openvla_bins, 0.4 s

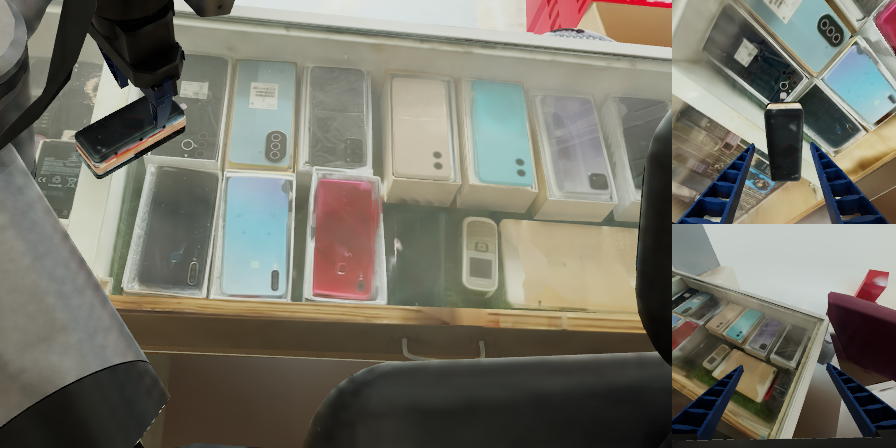R 519 -61 693, -41 -36 84, 89 -33 30, 101. L -211 -134 778, -12 48 87, 65 70 -30, 63. Camera 690, 12 -49 -86

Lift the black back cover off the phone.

128 128 128 128 128 128 255 127 133 133 127 128 128 160
